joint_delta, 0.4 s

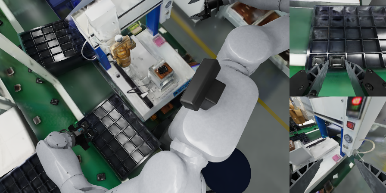R joints -6 33 -26 -92 62 -10 50, 248 -506 233, 71 38 -59, 47 -88 0, 82. L joints 49 -43 -25 -62 2 -14 -68, 382 256 11, -12 -39 -91, -96 28 0, 41. Camera 97 167 1010, 14 -23 -96, -85 -52 0

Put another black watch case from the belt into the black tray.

L501489504519506490506490
